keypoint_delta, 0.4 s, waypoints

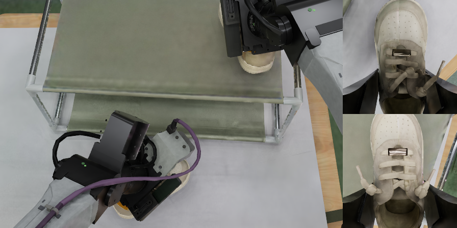R 124 620 435, -11 77 63, 98 -1 18, 64. L -69 803 228, 39 88 29, 59 1 -81, 65. Camera 864, -2 90 43, 100 2 0

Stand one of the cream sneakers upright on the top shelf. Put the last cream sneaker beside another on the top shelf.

R515463461492479503408504487 L505463484524465541562488463
